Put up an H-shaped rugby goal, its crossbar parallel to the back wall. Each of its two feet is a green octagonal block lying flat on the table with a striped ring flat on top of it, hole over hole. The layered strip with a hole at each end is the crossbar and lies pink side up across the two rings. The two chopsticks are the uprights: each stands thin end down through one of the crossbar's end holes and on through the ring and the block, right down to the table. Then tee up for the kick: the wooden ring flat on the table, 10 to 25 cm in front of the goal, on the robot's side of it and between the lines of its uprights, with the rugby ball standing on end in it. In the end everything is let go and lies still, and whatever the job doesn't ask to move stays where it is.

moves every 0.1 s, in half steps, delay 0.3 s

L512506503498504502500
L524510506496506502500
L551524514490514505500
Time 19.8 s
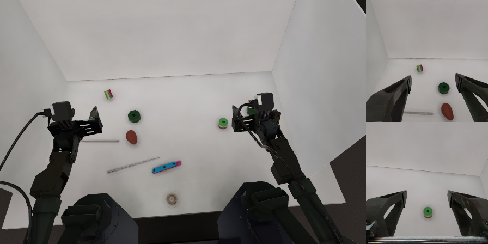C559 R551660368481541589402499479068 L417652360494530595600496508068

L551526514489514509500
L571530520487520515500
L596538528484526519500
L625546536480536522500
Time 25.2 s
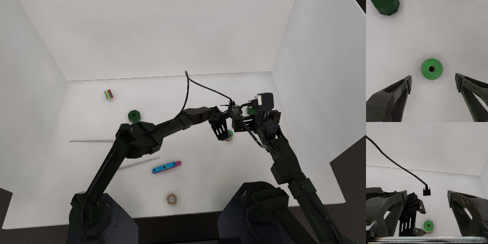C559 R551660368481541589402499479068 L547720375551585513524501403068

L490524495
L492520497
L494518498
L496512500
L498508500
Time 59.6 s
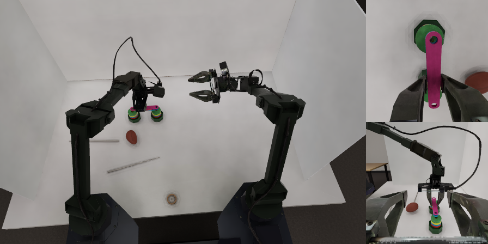C559 R505672398400499494506498400067 L451717403502600499504499400020

L498506504
L498502504
hold
hold
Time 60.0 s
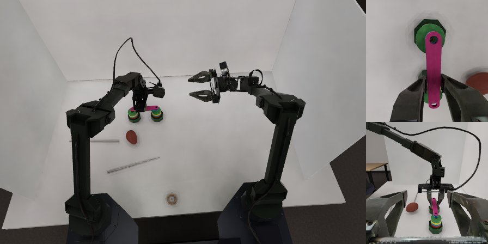C559 R505672398400499494506498400067 L451718403502600499505499400020

hold
L500502502
L500504502
L500510502502500502490
L498512504
L498512502500500504490
L498510500
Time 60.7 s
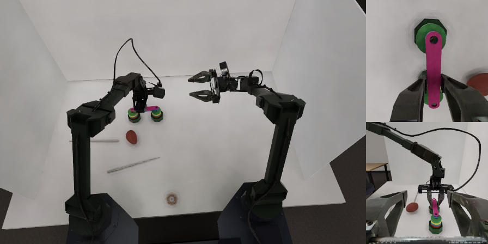C559 R505672398400499494506498400067 L451719404501600500505500400020

L500504500
hold
hold
hold
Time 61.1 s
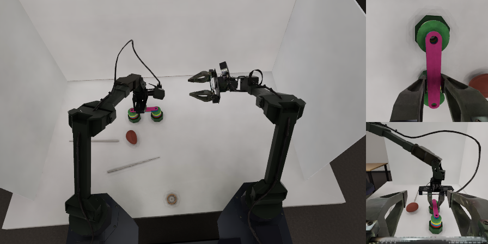C559 R505672398400499494506498400067 L450721404500600500506500400020

L502500502502502500520
L502500502502500500520
L502500500500500500514
hold
hold
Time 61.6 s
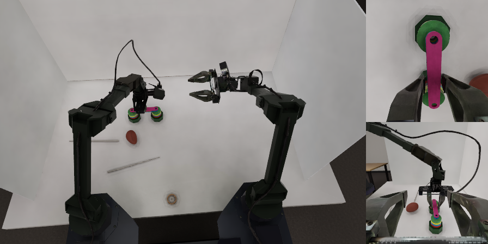C559 R505672398400499494506498400067 L450721404499600500506500400031

hold
hold
L502488502
L502480502
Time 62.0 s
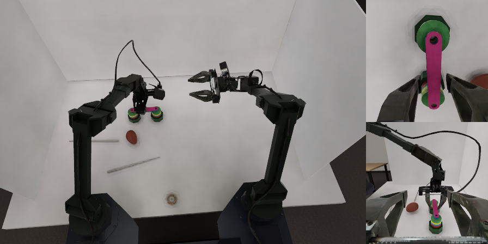C559 R505672398400499494506498400067 L450722404499600500506500400039

R493504493497496494465 L500456502
R485510487493490489465 L500432504
R463520465486474473478 L482412505
R438528447483460461495 L463402505
R415542429480448444500 L424414502506500498529
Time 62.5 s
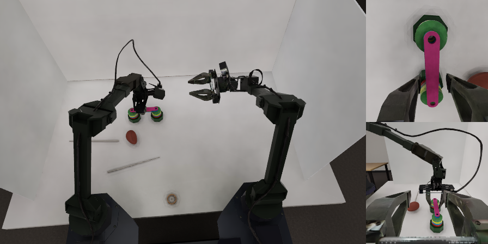C559 R504673398400500493507496400045 L450720403499600498506498400039

R404552418481442434500 L386428501504498498529
R399568411486444423500 L356448494502496500516
R399578409493448419500 L345464487
R397580409507456418500 L343474485
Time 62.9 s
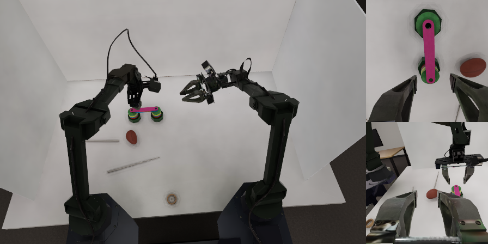C559 R495678388408524468526477406032 L444706403499600499504499400058

R395584409517462419500 L343482483
R393586409530470426500 L357490482
R393588411540474431500 L371494481
R393588415551480442500 L409496485
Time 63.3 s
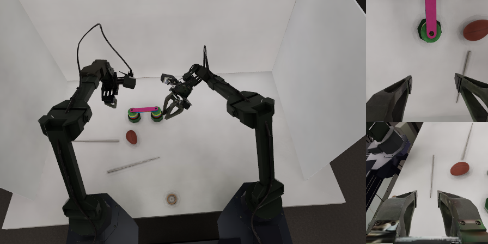C559 R480688374438556445535457417032 L422701403499600499505500400066

R395588415556482450500 L437498489
R394590419561488465500 L468498493
R396592423564490475500 L484498495
R411586441557492487500 L490498497
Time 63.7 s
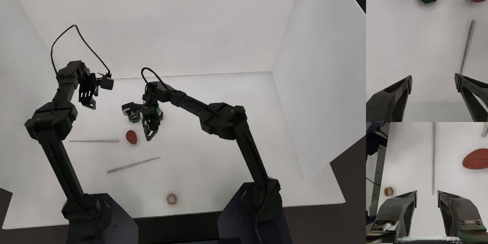C559 R462703357478586453528459413032 L400701401499600499506499400066

R428580454547492492500 L492498497
R454558478528494498500 L490498497
R472542496516496501500 L492498497
R485522507508498503500 L492498497
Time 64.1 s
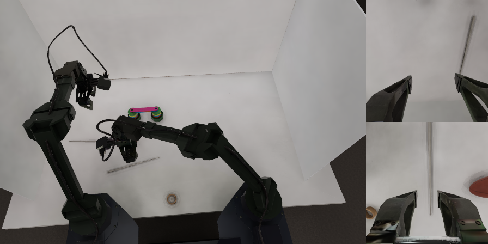C559 R444720341499599489527490404032 L397701401499600499506499400066

R489510507 L492498497
R492504505 L496498498
R492504505
R492504503
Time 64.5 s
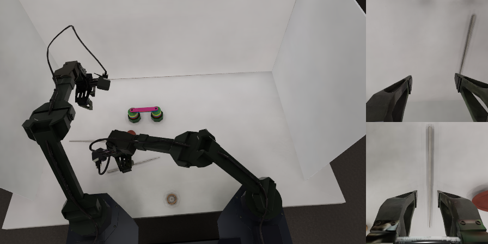C559 R441726339501600498528498404032 L397701401499600499505499400066

R494504503
R494500502
hold
hold
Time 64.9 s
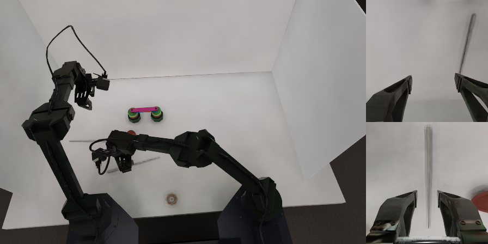C559 R440727340500600499528499404032 L396701400499600499506499400066

hold
hold
R500504498
R500508498
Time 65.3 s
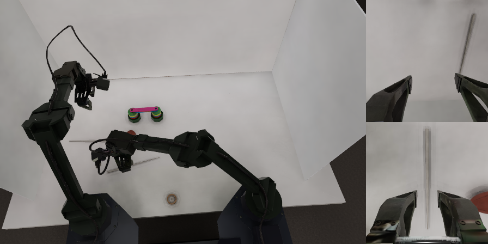C559 R440727340500600499528499404032 L396701400499600499506499400066

R500518498
R500524498
R502534496
R504542496
R506540495
R508540495
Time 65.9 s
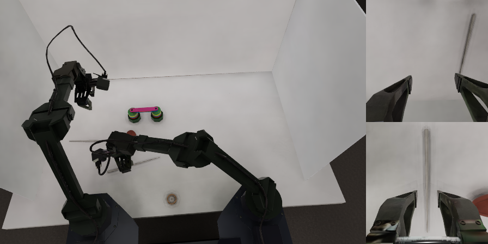C559 R439729340499600500528500404032 L396701400499600499506500400066

R510532495
R510524495
R508516495
R508512495
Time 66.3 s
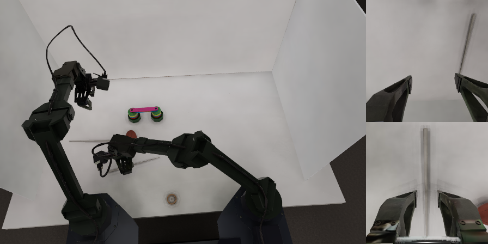C559 R439735340498600500528500404032 L396701400499600499506499400066

R508510495
R508508495
R508508495
R506506497
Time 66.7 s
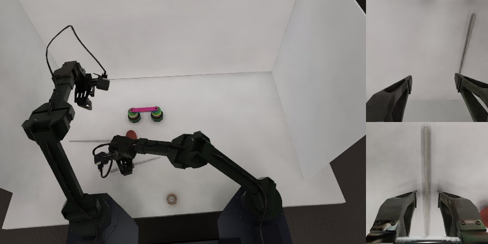C559 R439736340499600500528500404032 L396701400499600499506499400066

R504504496
R502502498
R504504498
R502502498
R502502498500500498468
R502502498500500498468
R502502496498500500482
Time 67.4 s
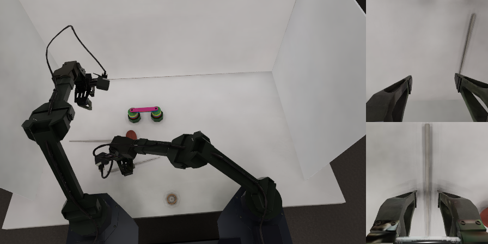C559 R439737340499600500529500404032 L396701400499600499506499400066

R502502496
R502502496
R502500496
R502492496
